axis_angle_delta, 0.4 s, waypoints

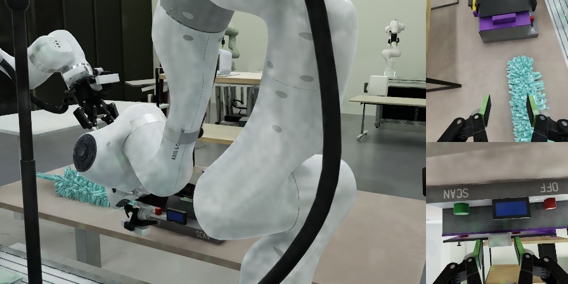R 255 -89 98, 88 -7 -47, 8 100 0, 55. L 388 264 175, -7 -58 -81, -99 12 0, 60. Camera -639 -652 458, 85 47 -22, 49 -87 0

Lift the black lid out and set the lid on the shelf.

right position: 0.3 0.1 -0.2; rotation: 0.59 0.81 -0.02 0.2; gripper: 5.6
left position: 0.0 0.0 0.0; rotation: 0.72 -0.27 -0.64 0.1; gripper: 6.0
